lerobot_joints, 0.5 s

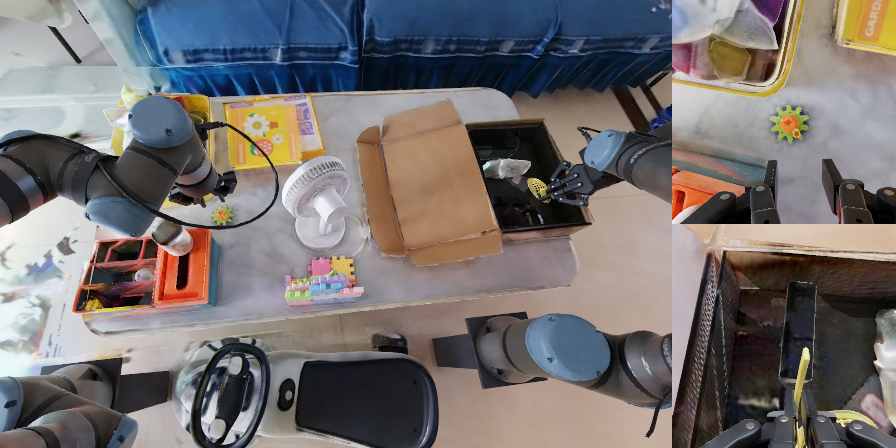R joints -113 -97 -122 -61 114 -118, 367 -675 88, 2 46 -89, 100 3 4, 8. L joints -116 -93 -116 -57 95 -40, 389 182 151, 13 4 -99, 25 -97 -1, 38. Camera 33 -14 827, 37 -11 -92, -11 -99 7
{"right_j1.pos": -113.3, "right_j2.pos": -97.1, "right_j3.pos": -122.3, "right_j4.pos": -61.0, "right_j5.pos": 113.6, "right_j6.pos": -118.0, "right_grip.pos": 10, "left_j1.pos": -116.1, "left_j2.pos": -92.6, "left_j3.pos": -116.2, "left_j4.pos": -56.9, "left_j5.pos": 95.2, "left_j6.pos": -40.2, "left_grip.pos": 44}

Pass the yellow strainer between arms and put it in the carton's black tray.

{"right_j1.pos": -113.5, "right_j2.pos": -99.9, "right_j3.pos": -123.8, "right_j4.pos": -56.8, "right_j5.pos": 113.5, "right_j6.pos": -118.1, "right_grip.pos": 0, "left_j1.pos": -116.1, "left_j2.pos": -92.6, "left_j3.pos": -116.2, "left_j4.pos": -56.9, "left_j5.pos": 95.2, "left_j6.pos": -40.2, "left_grip.pos": 44}
